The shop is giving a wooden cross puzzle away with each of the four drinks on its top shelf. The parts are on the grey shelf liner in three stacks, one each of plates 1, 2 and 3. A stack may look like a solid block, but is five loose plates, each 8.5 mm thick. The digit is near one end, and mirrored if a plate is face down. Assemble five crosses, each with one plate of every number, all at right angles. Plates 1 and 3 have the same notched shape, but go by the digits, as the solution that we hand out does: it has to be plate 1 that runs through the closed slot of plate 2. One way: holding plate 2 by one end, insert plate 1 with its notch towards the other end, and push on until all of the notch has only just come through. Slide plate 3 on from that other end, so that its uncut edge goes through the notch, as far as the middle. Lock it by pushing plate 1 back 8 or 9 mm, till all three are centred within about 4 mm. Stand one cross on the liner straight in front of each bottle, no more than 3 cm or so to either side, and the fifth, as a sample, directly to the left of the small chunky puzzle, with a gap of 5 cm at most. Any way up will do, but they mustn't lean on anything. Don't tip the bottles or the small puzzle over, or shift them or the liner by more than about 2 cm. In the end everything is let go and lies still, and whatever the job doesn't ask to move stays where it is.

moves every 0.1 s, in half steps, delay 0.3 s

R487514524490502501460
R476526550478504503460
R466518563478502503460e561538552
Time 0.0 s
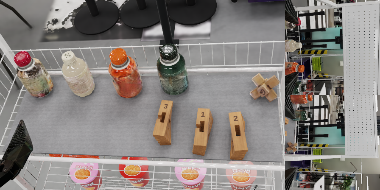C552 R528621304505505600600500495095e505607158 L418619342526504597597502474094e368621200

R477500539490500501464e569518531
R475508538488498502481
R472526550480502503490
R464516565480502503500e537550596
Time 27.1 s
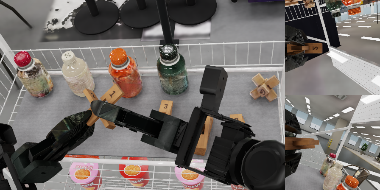C552 R453636349413505550524591533041e538612242 L451639346584462539474410466008e361615261

R527496494
R553490489
R557498488501506492500
R539504487500510484500
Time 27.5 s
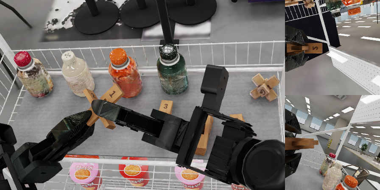C552 R455636349413505550524591533041e539612241 L451639346584462539474410466007e361615261

R520510485499514478500 L498502500513500508493
R513514490500518472500 L494506501526500517493
R504514487500518470500 L490502503533500520493
R506514485500518470500 L492504503533498520493
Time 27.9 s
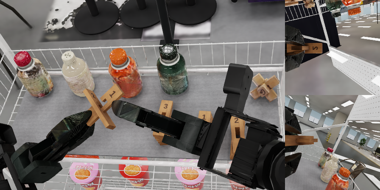C552 R465636347417513555534589531041e545610236 L451639346584462538475410465008e360615262

R506512487500518470500 L492504503533498518493
R507514489500518470500 L494504501533500520493
R505512493502518469500 L492504503533500520493
R505516493500518470500 L492502503533500520493
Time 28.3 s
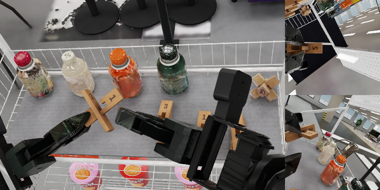C552 R467640346431531565558578523041e547611228 L449640347589466531488417445008e360613263

R501516496498516472500 L494504501533498520493
R504514499500516470500e472520500 L492504503533498520493
R506514503500518470500e466522504 L496504501533500520493
R505514505500518472500 L494502503533500520493
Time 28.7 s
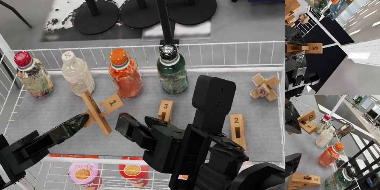C552 R470644345450546574577562513041e546613225 L448641347593474524500432427008e359612265

R505516509500518470500 L492504503533498520493
R506512511500518470500 L492506503533498520493
R506514513498516470500 L494506503533500520493
R508518517498518470500 L492504503533500520493
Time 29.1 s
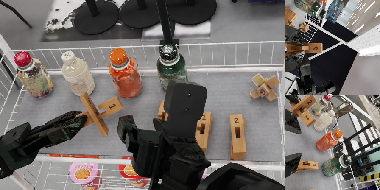C552 R474648347473555579591542501041e540617227 L447642347596482520509452413008e357610266

R509516519500518470500 L490504503533498520493
R506518517498518470500 L492504503533498520493
R509524519498516470500 L496502501533500520493
R509528519499514474500 L494502503533500520493
